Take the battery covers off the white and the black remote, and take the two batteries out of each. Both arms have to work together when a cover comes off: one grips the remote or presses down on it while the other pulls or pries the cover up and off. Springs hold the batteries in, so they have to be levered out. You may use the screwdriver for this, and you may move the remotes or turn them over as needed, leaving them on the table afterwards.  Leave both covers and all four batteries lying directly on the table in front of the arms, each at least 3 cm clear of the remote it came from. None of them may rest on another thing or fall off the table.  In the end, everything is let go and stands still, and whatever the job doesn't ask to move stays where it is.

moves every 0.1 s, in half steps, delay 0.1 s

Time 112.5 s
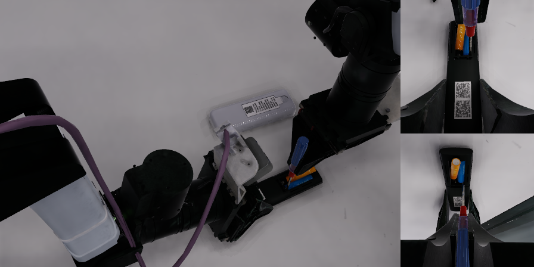C557 R529653336487599491547498412013 L519667333586529543545499411040

hold
hold
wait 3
R500500500500502496490
R502502500503504490490
R500502498507504482490
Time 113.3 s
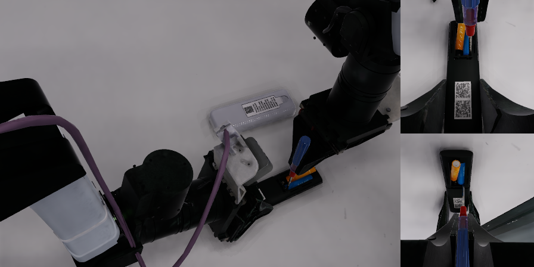C557 R529653337489599491547498412013 L519667333586529543545499411040

R500500498511506475490
R498498496516504469490
R498498494518506465490
R498498494518506467490
R500496496516506467490
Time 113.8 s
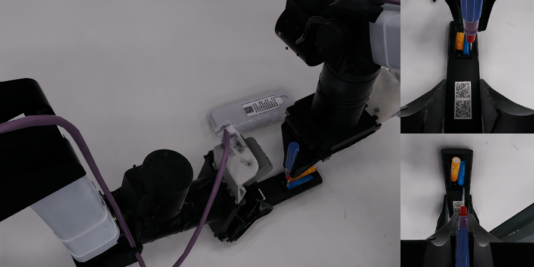C557 R527653335505600501548498412013 L519667333586529543545499411040

R500496496514508471490
R500496498511506473490
R502496498509506476490
R502494498507506480490
R504492500505506486490
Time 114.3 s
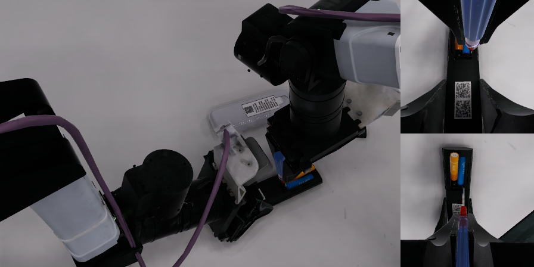C557 R526654334519598509548499413013 L519667333586529543545499411040

R506490500503504490490
R508488500500504494490
R506486498500504494490
R504484498
R502482496
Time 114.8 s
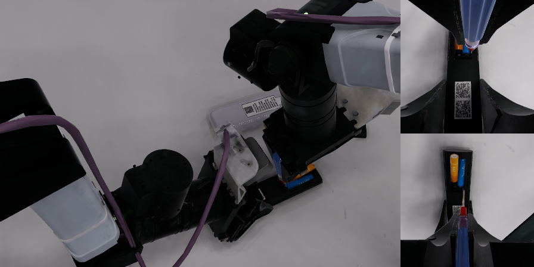C557 R526653335523597511548499412013 L519667333586529543545499411040

R502480498
R498476496498502500490
R496472496498502502490
R492468494500502504490
R492464496502502508490
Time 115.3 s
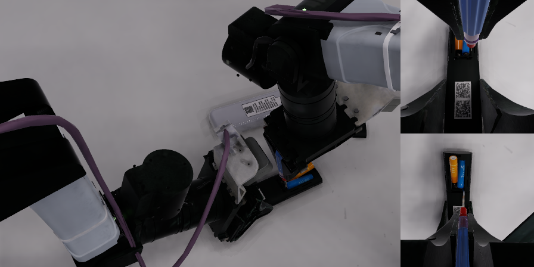C557 R526652335524596511547498412013 L519667333585529543545499411040

R490460495503502510490
R490458495503502512490
R490454495503502512490
R490456495503502512490
R490458495503502512490
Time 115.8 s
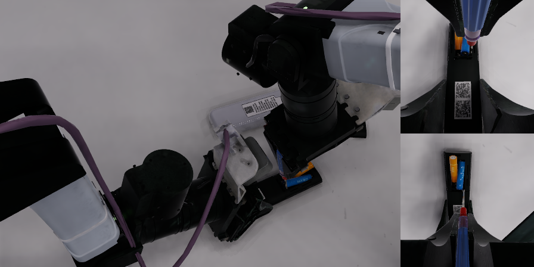C557 R526651335524596512547499412013 L519667333585529543546499411040

R488462495501502512490
R488462495501502512490
R486464495501502512490
R486464495501502512490
R486468493501502512490
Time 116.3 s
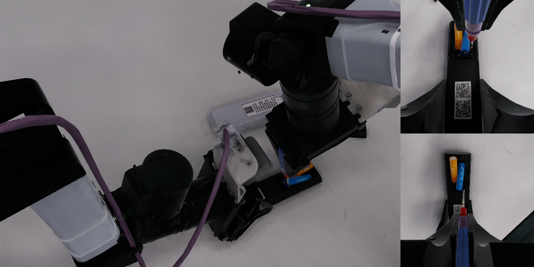C557 R527649335525596513547500412013 L519667333585529544546499411040

R484480493499500512490
R487498489494500508490
R491510487490500503490
R491512489490500503490
R490512491492500504490
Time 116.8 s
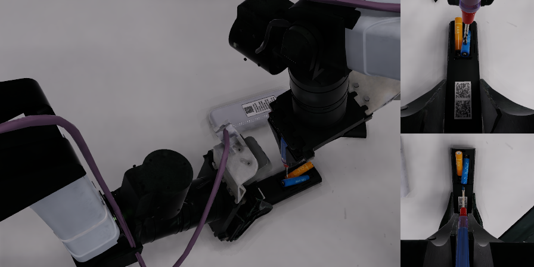C557 R526645335520597516547505412013 L519667333585529544546499411040

R494510494494500502490
R496508498
R498506500
R500504502
hold
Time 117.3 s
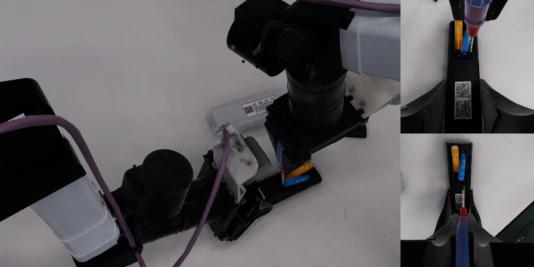C557 R525646334519597512546502411013 L519667333585529544546499411040

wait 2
R512500495498494504490
R523498489493490510490
R549496479489486515490
R574490470485484519490
R568486470487484519490
R568484466487482521490
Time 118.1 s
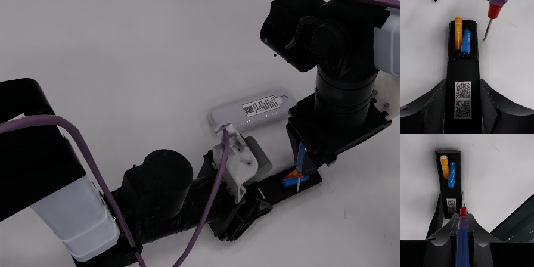C557 R534645333512599507547501412013 L519667333585529544546499411040

R570492462485480519490
R576498458483482519490
R584494460485484519490
R578494458485482519490
R570496458487482517490
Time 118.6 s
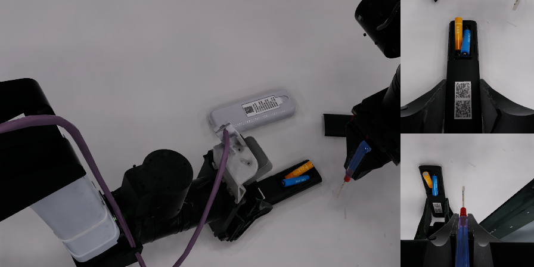C557 R549643330500600501548501412013 L519667333585529544546499411040

R558498459487484515490
R546498462489486513490
R538498468489488511490
R530500472491490510490
R523500473493490510490
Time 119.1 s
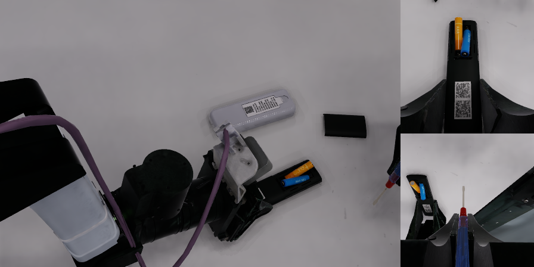C557 R559642327493600496549500413013 L519667333585529544546499411040

R515502475494490508490
R513502477494494506490
R513502481494498504490
R515502483494502504490
R517504485496504504490
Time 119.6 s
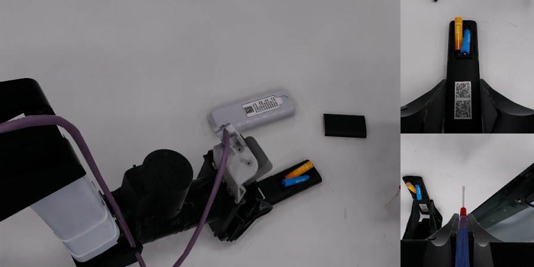C557 R562642326491599495549500413013 L519667333585529544546499411040

R513504485496502504490
R505504484
R501504484496496504490
R497504482496496504490
R499504482496496504490
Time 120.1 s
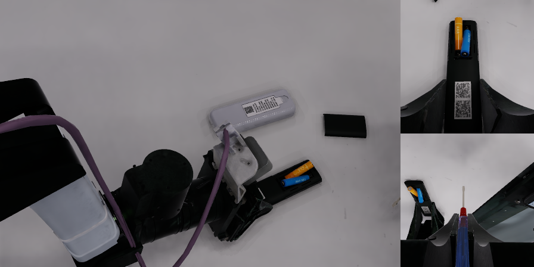C557 R564642327491599495546500411013 L519667333585529544546499411040

R499504484496496502490
R499502486
R499500490
R498498494
hold
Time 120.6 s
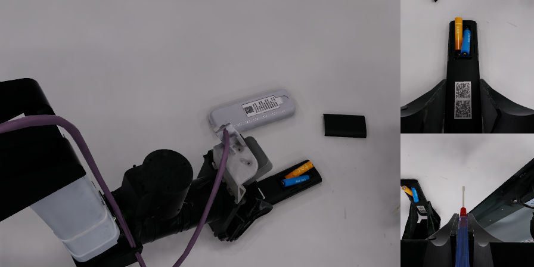C557 R564642325490599493548499412013 L519667333585529544546499411040

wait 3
L500498496
L500496496
L500494496500502502531
L500492498500502502531
L502490498500502502530
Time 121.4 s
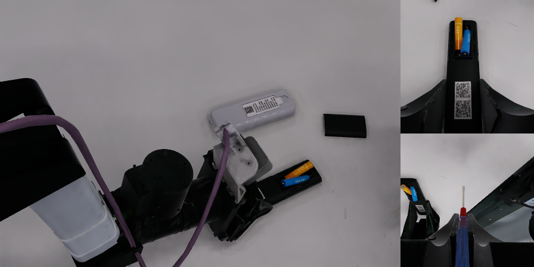C557 R564642324490599493548499412013 L519667333585530544546499411066

L502488498
L504484498
L504476498
L506462498
L508450500
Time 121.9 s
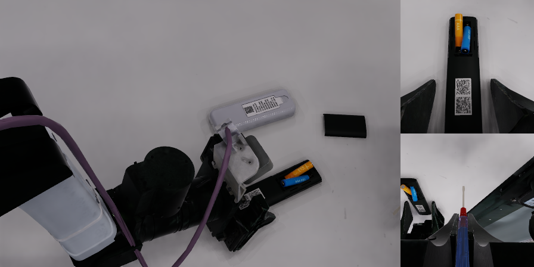C557 R564642324490599493548499412013 L518667333584533543546499411069

L512434501502502494500
L518418505505502490500
L533410514507504490500
L551402525507504488500
L574400540507504488486
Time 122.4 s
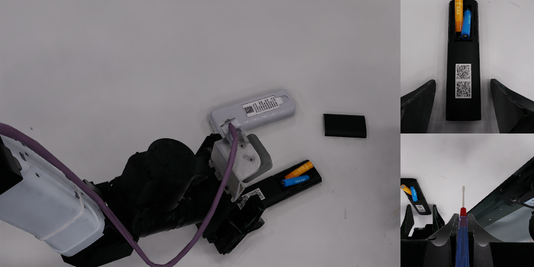C557 R564642324490599493548499412013 L514667331579546541547499412069

L590400549507506490486
L597402551506506492490
L597412551506506494500
L592430547504506498500
L580444540504506500500
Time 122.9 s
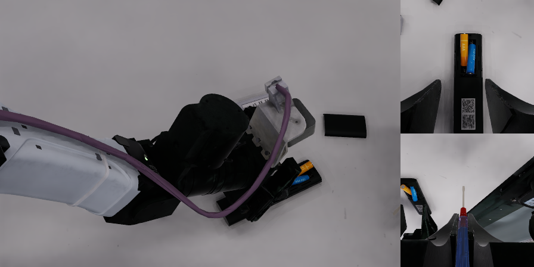C557 R564642324490599493548499412013 L525661338574555539547499412056

L570444536506506496500
L568438534509506490500
L568434532511508487500
L570430534513506485500
L570426534513506481500
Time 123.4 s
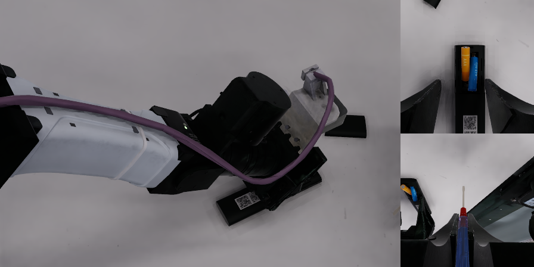C557 R564642324490599493548499412013 L528663341567566535547499412056

L568428532513506481480
L566432532513506481480
L565436529513506479485
L563436529515506475500
L559436527517506475500
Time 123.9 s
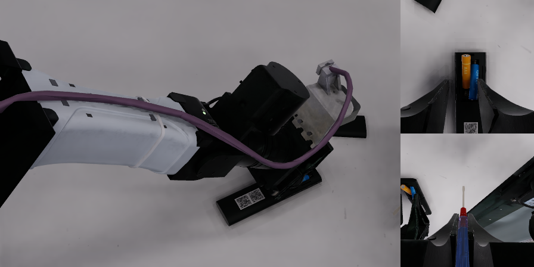C557 R564642324490599493548499412013 L530664342564569533547499412037

L559438527517506473500
L559438527517506473500
L559438527517506473500
L559438527517506473500
L559438527517506473500
L555438525515506475500
L549440523515504475500
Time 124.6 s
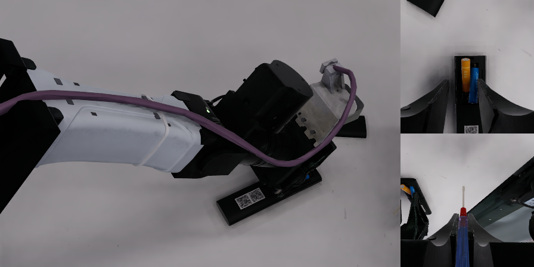C557 R564642324490599493548499412013 L532663343565569533546500411037

L545442518513504475500
L535452514511502479500
L528462509509502482500
L520470507507502486500
L514476505505500490500
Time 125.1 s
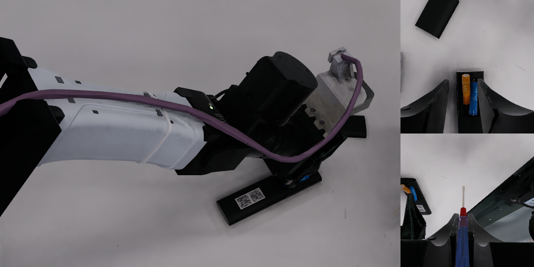C557 R564642324490599493548499412013 L536658345571561535545500411037

L508484502
L502490500
L500494498
L498494498
L498496498
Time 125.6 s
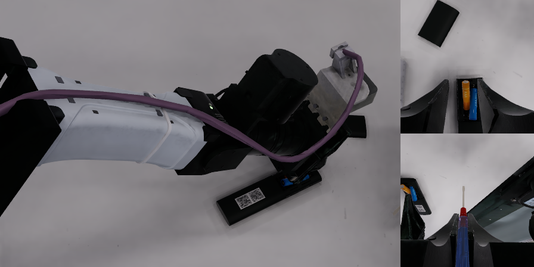C557 R564642324490599493548499412013 L537657345572559536544500410037

L498496498
L498496498
L498496498
L498496498
L498496498
L498496498
hold
L496502500
L496506500
L496506500
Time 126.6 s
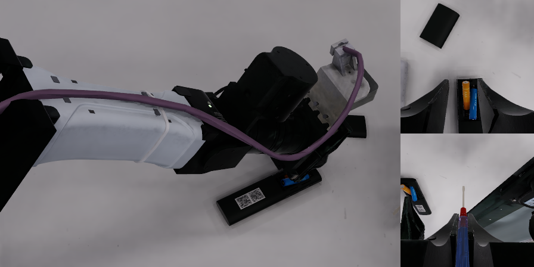C557 R564642324490599493548499412013 L537656345573559536545500410037

L498506498
L498508500
L496510500498498504500
L496514500498496504494
L498518498496496504494
L500520498496494504488
L500524498496494506492
L498532498496496506494
L500538494496498508500
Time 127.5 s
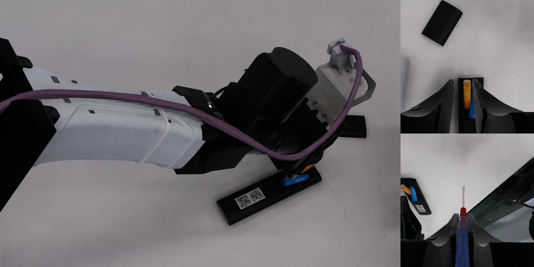C557 R564642324490599493548499412013 L537656346571559538548499412024

L500542494496500508500
L500548496495500510500
L498552494495500510500
L498556496495500512500
L498554494493500512500
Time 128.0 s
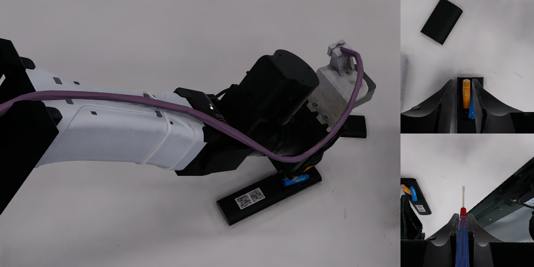C557 R564642324490599493548499412013 L537658346570560538548499412024

L498554494493502510500
L498548496495502510500
L498546496496502508500
L498542496496500508500
L500542496496500508500
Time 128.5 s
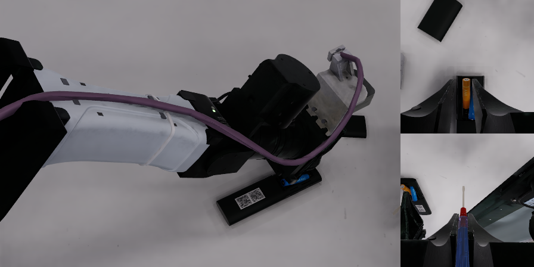C557 R564642324490599493548499412013 L536659345569562538548499412024

L500542498496500508494
L500542496496502508494
L498536496496502506487
L500520496498502504489
L500508498500500502491
L498508500500500502494
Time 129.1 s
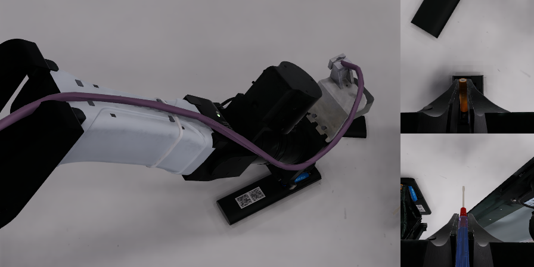C557 R564642324490599493548499412013 L536664345568564537548499412010

L498508500500500502495
L498508498500500502495
L498504498500500502504
L498500498
L500490500502500498500
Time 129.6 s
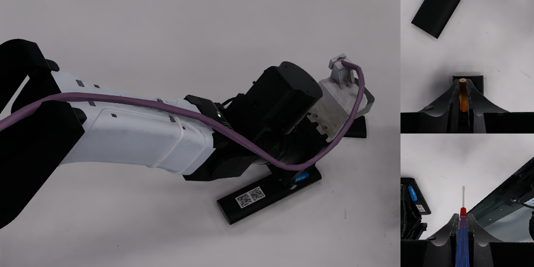C557 R564642324490599493548499412013 L537664345568564537548499412009

L502480500
L502466502504502494500
L504450502507502490500
L506444502507502490500
L506436504507500488500
L506436504507500488500
L506438504507500488500
L506438504507500488500
L506438502507500488500
L506438504507500488500
L506438504507500488500
L506442504507500488500
L504456502504500492500
L502482502
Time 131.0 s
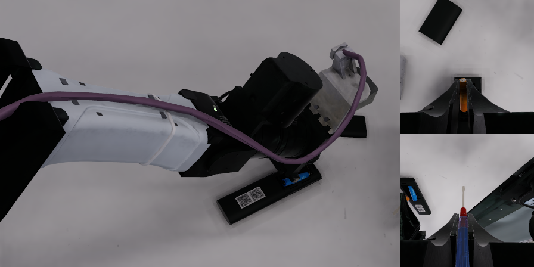C557 R564642324490599493548499412013 L538655346571559539548500412009

hold
L498512500
L498512500
L498512500
L498512500
L500510500
L500510500
L500510500
L500508500
L500508500
L500508500
L500508500
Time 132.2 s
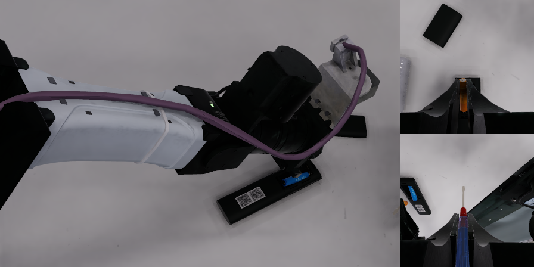C557 R564642324490599493548499412013 L537655346571559539548500412009

L500504500
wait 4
L498496498
L500490504
L500484508
L492484534498498504500
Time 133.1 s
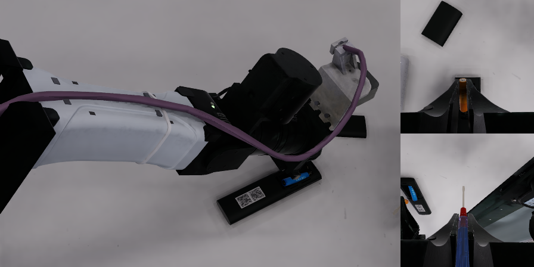C557 R564642324490599493548499412013 L537656346570560539548500412009

L485486553494494508500
L472496579491490514500
L459514592489486519500
L456528578487488521500
L454534570485490521500
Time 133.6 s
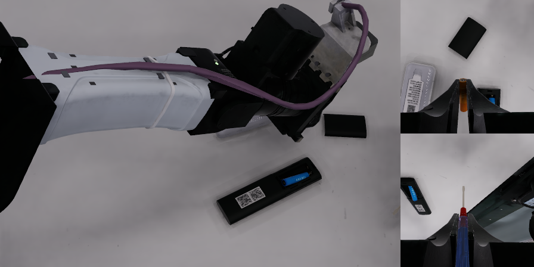C557 R564642324490599493548499412013 L536652360565563542555499417009

L456532568485492521500
L463522554487494517500
L461520562487492517500
L459522564487492519500
L460522566485492519500
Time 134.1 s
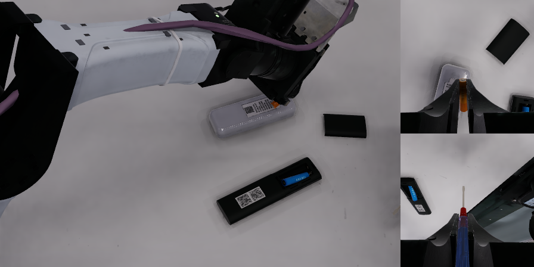C557 R564642324490599493548499412013 L531654373557571542561499421009

L458526566485490519500
L453530556485490521500
L455528550485492519500
L456532542483492521500
L452536538483492521500
